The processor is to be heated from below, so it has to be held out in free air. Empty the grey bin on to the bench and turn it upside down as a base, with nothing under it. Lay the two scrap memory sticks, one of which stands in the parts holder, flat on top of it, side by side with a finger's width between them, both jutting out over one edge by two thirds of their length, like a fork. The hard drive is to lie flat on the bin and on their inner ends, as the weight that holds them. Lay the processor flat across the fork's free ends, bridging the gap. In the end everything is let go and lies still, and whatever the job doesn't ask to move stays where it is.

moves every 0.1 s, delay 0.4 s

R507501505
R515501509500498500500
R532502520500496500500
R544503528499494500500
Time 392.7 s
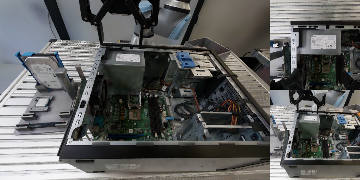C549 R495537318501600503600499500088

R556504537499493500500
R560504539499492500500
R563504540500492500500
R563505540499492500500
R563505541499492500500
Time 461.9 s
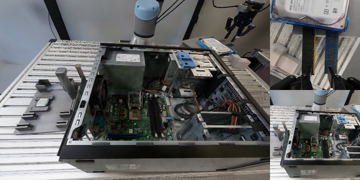C549 R646572416500600500453500588038

R499504499
R499500499500500500462
R499500500500500500462
R500500500500500500463
R500500500500500500470
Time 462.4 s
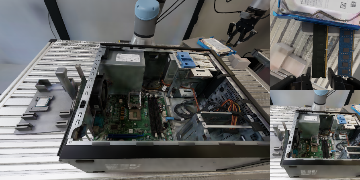C549 R647576415500600500453500588038

R500500500500500500470
R500500500500500500470
R496499501
R492499501
R493499501
R498499500
R501499500500500499514
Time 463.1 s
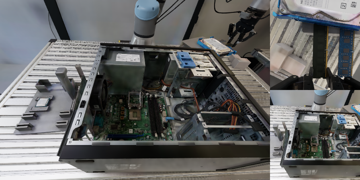C549 R647576415499600500453500588030

R501500500500500499507
R501500500500500500507
hold
hold
hold
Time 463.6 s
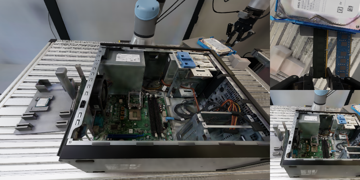C549 R645576415500600500453500588038

hold
R499489500500501500500
R499478500500502500500
R496455497500505499500
R492442494500508499500
R471445480500512499500
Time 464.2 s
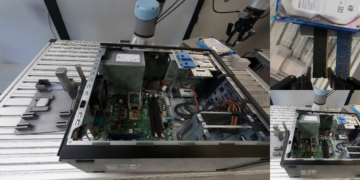C549 R645576415499600500454499589037

R453460469500515500500
R439473460500516500500
R438476460500516500500
R437479459500516500500
R436480459500517500500
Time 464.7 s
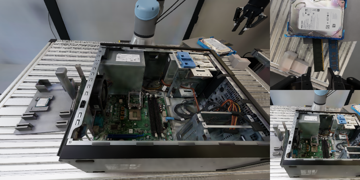C549 R635555409500600500466500594037

R436484459500516500500
R436486459500516500500
R435490459500516500505
R435492459500517500505
R434496458500516500505
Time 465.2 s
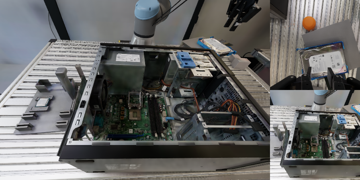C549 R607546390500600500492500600037

R435498458500516500500
R434499458499516500500
R434499459499516500500
R434499459500516500500
R434500459500516500500
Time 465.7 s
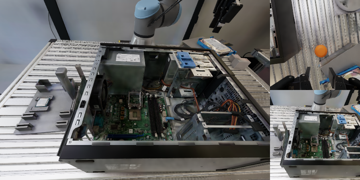C549 R577543370500600501518499598042

R433500460500516500500
R432499461500516500500
R431499463500516500500
R431499465500517500500
R429500467500517500505
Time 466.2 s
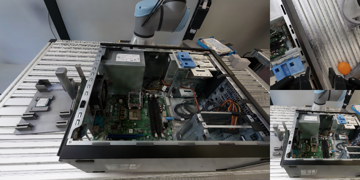C549 R543543349500600500545500589042

R428499469500517500505
R427499472500516500505
R427499474500516500500
R426500476500516500500
R425500477499516500500
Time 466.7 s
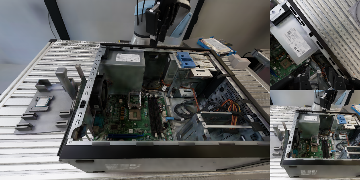C549 R511543334500600500567500574047

R424499479499516500500
R424499480500516500500
R424499481500517500500
R424500481500516500500
R424500481500516500500
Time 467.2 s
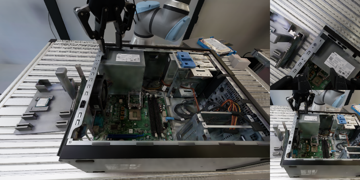C549 R480543324500600500582500557047

R424500481500516500500
R426506482500517500505
R427513483500517500505
R448539487500513500505
R467559492500509500500
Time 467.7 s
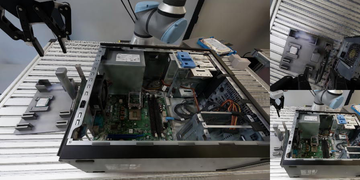C549 R442543313500600500595500531047

R489572497500505499500
R495569499500504499500
R500554500
R500539501500502500500
R500518500
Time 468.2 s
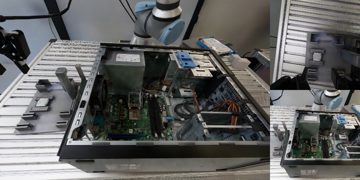C549 R424565309500600500599500515052

R500508501
hold
hold
R501512500500501500500
R501523501
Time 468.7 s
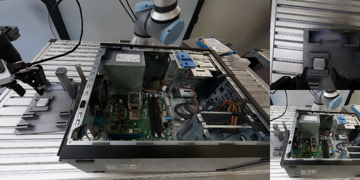C549 R424578309500600500599500513052

R502532501500502500500
R501532501500502500500
R501525500
R501517500
R501507500
R500503500
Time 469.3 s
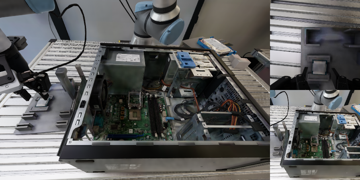C549 R424589309500600500599500510052

R500500500500500500460
R500500500500500500460
R500500500500500500460
R500500500500500500463
R500500500500500500463
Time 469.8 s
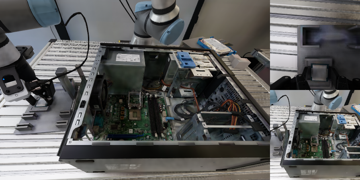C549 R424592309500600500600500510044

R500500500500500500463
R500489500
R500479500
R499455499
R499440499
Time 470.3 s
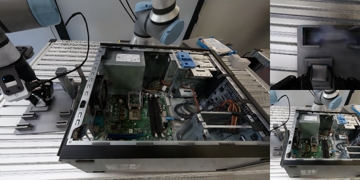C549 R424592309500600500600500510038

R499424499
R499422500
R507421502
R515424504500499500490
R541447510500497500490
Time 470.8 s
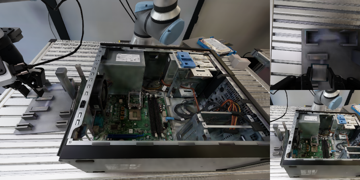C549 R425568309501600500600499510038

R559468515500496501490
R575489519500496501490
R575494519500497500490
R576499519500497500490
R576499519499497500490
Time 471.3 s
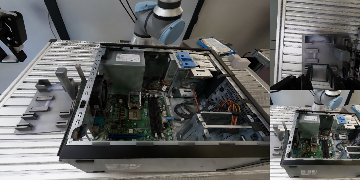C549 R437544312501600500599499513038

R577499519500497500490
R577499519500497500490
R576499520500496500490
R575499522499496500490
R574499524500496500490
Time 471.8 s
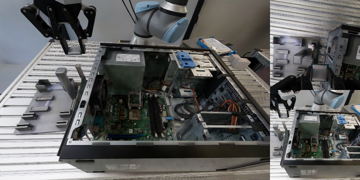C549 R472543321500600500598500518038

R575499526500497500490
R573499529500497500490
R572499532500497500490
R571500534500496500490
R570500536500496500490
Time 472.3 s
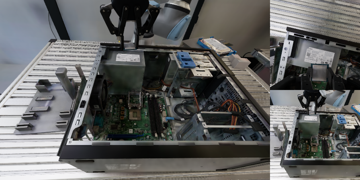C549 R507543332500600500597499524038

R568500539500497500490
R567499541500497500490
R566500543500497501490
R564500544500496501490
R564500546500497500490
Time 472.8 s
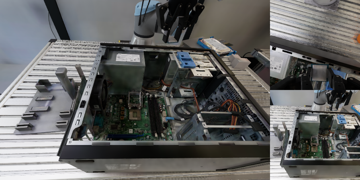C549 R542543350501600500596499529038

R563500546500497500490
R564500546500497500490
R564500544500496500490
R564502545500496500490
R564504544500497500490
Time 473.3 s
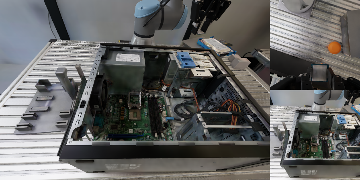C549 R569543368500600500594500534038

R564508545500497500490
R563510544499497500490
R562515544500496500490
R562517544500496500490
R562520544500496500490
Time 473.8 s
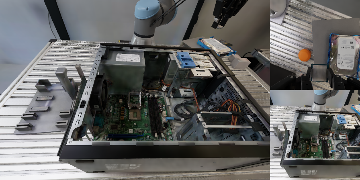C549 R598544389500600500592500539038

R562521544500497500490
R557526540500497500490
R552529536
R531531522500498500490
R514531509
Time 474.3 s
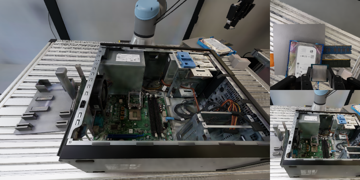C549 R627553410500600500590500544038

R501520500
R500509500
hold
hold
R500509500
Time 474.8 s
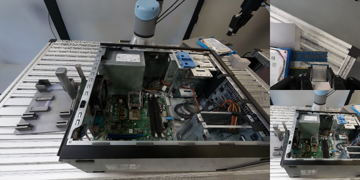C549 R640566419500600500588500547038

R500518501
R499522501
R499518501
R499513500
R500510500
R500505500
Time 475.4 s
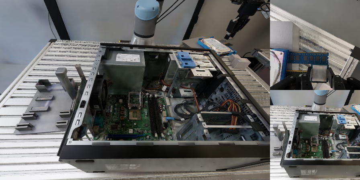C549 R640571419500600500588500547038

R500502500
R500500500500500500514
R500500500500500500513
R500500500500500500513
R500500500500500500507
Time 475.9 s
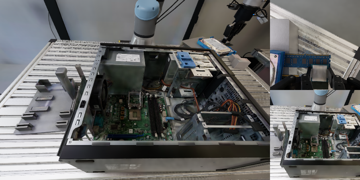C549 R640575419500600500589500547038

hold
hold
R500492500
R500483500
R501465500
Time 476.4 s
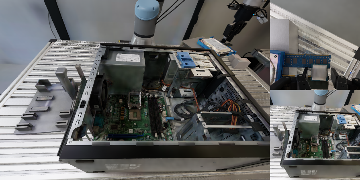C549 R640575419500600500588500547051

R501454500
R501446500
R500446500
R500457500
R500468500
R501485500
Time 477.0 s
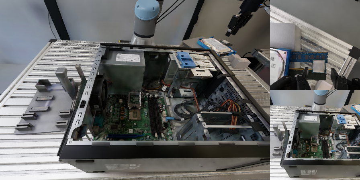C549 R640560419499600500588501547051

R501492501
hold
hold
hold
hold
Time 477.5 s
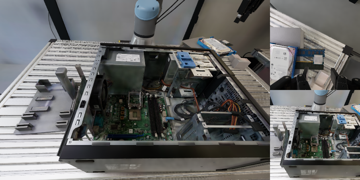C549 R640547419499600500588500547051

hold
hold
hold
hold
hold
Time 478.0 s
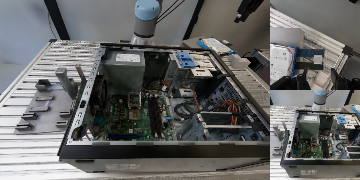C549 R640547420499600500588500547051

hold
hold
hold
hold
hold
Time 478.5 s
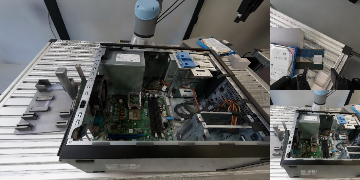C549 R640547420500600500588500547051

done
